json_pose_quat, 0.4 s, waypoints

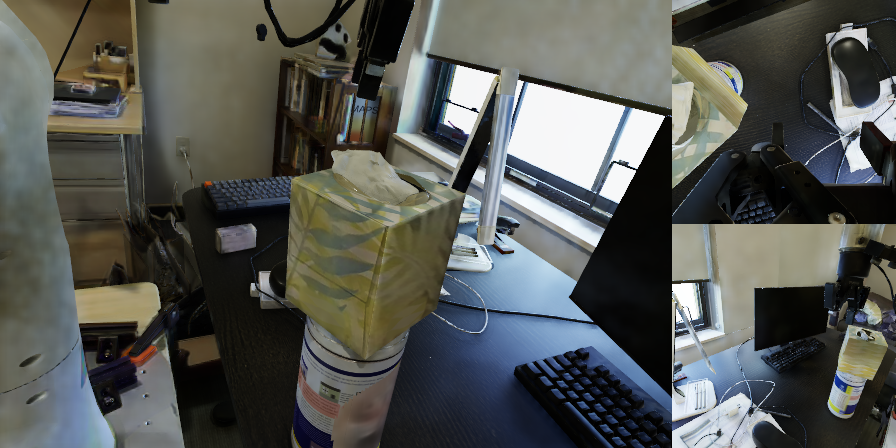R 344 102 402, -7 11 -99, 37 92 8, 60. Camera 91 -337 467, 44 79 -43, 89 -43 13
{"arm": {"position": [0.344, 0.102, 0.402], "rotation": [0.043, -0.189, -0.980, -0.050], "gripper": 0.060}}

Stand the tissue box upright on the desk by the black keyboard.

{"arm": {"position": [0.348, 0.033, 0.408], "rotation": [0.052, -0.434, -0.899, 0.028]}}
